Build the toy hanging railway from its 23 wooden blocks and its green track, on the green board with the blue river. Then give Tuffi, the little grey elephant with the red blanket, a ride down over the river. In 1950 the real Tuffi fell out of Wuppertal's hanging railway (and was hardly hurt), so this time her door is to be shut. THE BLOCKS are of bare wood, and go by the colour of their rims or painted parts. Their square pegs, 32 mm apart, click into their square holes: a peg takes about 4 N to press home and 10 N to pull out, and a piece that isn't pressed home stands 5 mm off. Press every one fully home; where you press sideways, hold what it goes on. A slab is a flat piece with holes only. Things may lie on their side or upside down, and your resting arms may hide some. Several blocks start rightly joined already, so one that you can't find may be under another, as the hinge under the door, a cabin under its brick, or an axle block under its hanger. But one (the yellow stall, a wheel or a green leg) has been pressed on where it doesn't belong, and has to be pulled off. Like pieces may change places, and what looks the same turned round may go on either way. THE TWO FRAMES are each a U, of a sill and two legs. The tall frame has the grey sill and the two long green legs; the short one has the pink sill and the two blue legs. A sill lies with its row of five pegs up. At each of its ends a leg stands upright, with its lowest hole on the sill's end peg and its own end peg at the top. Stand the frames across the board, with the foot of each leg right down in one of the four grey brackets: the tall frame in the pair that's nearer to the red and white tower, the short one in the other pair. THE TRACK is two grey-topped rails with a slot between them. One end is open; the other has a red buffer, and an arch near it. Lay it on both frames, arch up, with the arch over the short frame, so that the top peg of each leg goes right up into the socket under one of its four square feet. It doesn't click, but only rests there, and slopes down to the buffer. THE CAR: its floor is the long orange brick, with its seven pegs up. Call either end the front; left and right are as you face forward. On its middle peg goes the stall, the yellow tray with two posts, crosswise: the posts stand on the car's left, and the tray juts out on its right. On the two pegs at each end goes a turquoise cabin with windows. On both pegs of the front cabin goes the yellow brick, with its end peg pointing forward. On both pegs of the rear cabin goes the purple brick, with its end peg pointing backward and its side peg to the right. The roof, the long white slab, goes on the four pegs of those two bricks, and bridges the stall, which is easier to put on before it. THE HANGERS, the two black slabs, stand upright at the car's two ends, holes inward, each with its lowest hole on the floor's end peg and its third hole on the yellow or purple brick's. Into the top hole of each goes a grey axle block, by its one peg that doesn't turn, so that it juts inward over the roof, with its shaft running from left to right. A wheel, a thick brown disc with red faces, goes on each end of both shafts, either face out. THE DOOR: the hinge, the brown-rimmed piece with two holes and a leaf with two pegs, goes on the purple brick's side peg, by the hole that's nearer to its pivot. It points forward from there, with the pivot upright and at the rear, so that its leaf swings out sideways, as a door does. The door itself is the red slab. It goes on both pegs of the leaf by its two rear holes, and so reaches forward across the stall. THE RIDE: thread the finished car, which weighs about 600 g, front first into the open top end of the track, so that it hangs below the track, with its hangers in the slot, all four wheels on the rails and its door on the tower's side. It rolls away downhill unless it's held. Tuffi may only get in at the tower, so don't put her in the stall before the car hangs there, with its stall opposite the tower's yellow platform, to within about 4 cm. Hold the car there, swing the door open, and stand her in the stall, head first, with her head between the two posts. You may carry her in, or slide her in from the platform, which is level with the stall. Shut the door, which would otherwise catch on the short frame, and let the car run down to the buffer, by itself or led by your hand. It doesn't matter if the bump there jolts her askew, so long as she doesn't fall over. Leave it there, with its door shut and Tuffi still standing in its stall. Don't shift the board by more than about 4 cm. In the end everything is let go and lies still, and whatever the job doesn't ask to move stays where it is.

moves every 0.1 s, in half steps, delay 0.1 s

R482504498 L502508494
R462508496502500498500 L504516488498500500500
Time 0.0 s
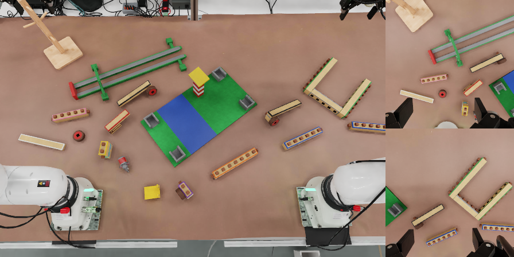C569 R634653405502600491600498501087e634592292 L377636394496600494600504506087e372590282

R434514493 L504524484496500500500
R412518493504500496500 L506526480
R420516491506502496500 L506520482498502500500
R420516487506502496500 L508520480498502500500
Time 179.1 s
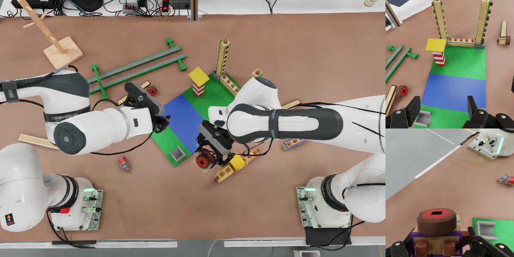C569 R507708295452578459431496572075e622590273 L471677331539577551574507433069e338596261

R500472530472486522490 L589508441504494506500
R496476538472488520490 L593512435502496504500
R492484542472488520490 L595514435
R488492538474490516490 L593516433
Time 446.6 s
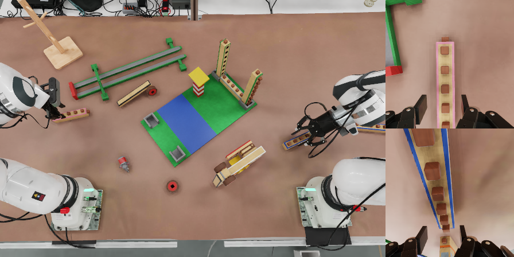C569 R610745327440575473539499408052e635590284 L344744360512599501525498403053e363591284

R498506498 L500504502506502498500
R498506498 L500502502506502498500
R498506498 L500502502506500498500
R500504500
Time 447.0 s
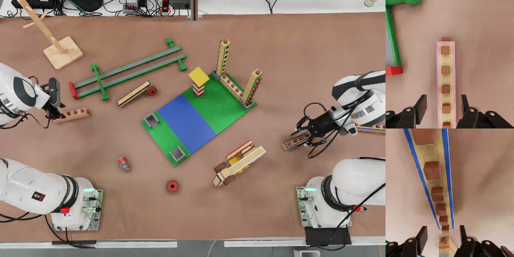C569 R610745326440575473540499408052e635591285 L344744361512599502524499403053e363591285

R500504500 L502502496
L502502496
R502500504
R502498506
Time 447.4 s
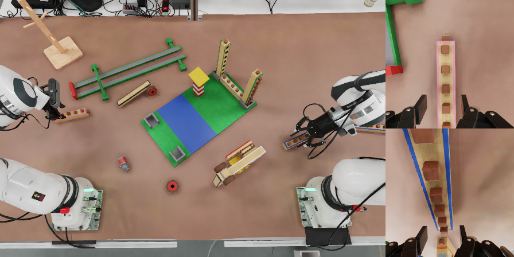C569 R609746326440575472542500409052e635591286 L344745360513599503524500403053e363591285

R502498506
R502498506
R502498504
hold
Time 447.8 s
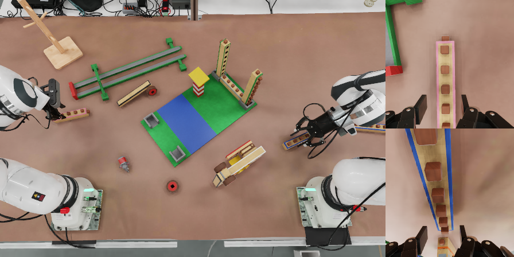C569 R609746326440575472542500409052e635591286 L344745360513599504524500403053e363591285

hold
hold
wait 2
R496504498 L504504500
R494508496 L506510500
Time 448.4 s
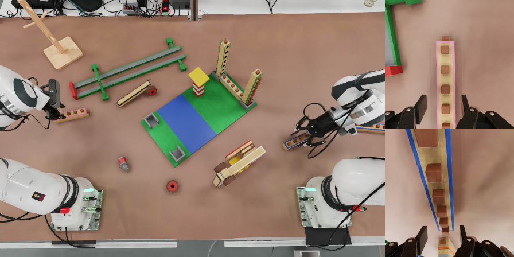C569 R610746327440575473542500409052e635591286 L344745360513599504524500403053e363591285

R490514496 L506516500
R490518494 L506522498
R490522494 L502530496
R488524494 L500534496
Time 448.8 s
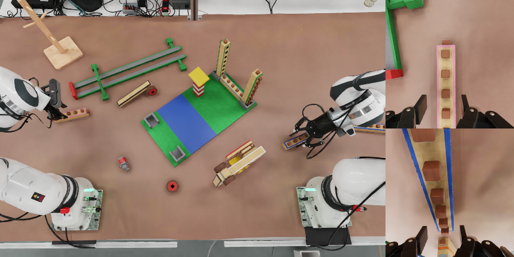C569 R608747326439574472541500409052e635591288 L346746361515599505525501403053e364591286

R486526494 L498538498496502504500
R484526492 L498538500496502504500
R484524492 L498536502496502504500
R484524492 L498534506496502504500
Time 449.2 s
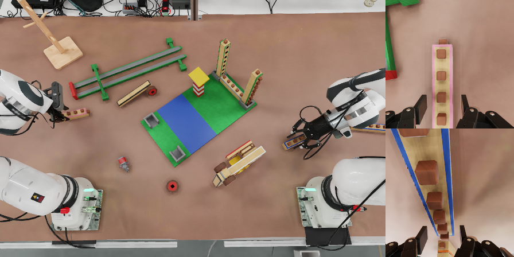C569 R606750325439574473541500409052e635592292 L347750359515599505525501403053e366592290

R486522492 L496532508496502504500
R488520494 L496528510
R490518494 L494526510
R492514496 L494522508
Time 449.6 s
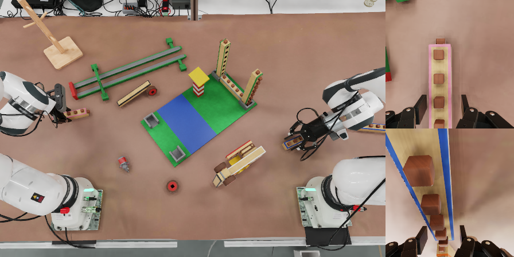C569 R604753324439574472541500409052e635593295 L347753359514599505525501403053e369594295

R494512498 L494520508
R494510498 L494518506
R496508498502498496491 L494514506498502500490
R498508498502498496491 L494512506498502500490
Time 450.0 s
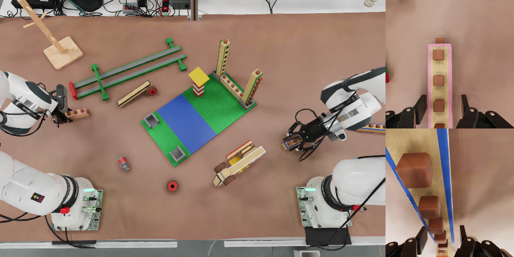C569 R603754324439574472541500409052e635593297 L347755360514599504525501403052e370595298

R498506498500498496492 L492510506498502500491
R500506498 L494508506
R500506500 L496508506
R500506498 L498508506
